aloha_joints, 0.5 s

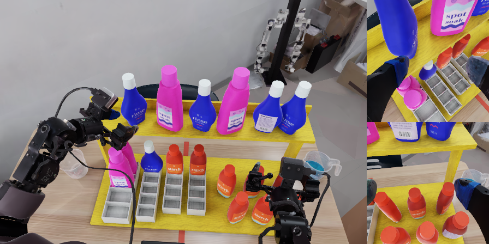R joints -23 39 14 134 37 -25 -27, 318 -248 314, 95 -10 -30, -11 -99 0, 90. L joints -56 -58 31 97 -77 -13 55, 397 152 381, 66 -54 -52, -63 -78 1, 67. Camera -79 -25 940, 65 4 -76, 5 -100 0
[-0.977, -1.020, 0.535, 1.697, -1.351, -0.233, 0.967, 0.74, -0.400, 0.687, 0.244, 2.333, 0.643, -0.442, -0.478, 1.00]

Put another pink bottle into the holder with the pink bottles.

[-1.463, -0.648, 0.586, 1.454, -1.320, -0.131, 1.307, 0.75, -0.400, 0.687, 0.244, 2.333, 0.643, -0.442, -0.478, 1.00]
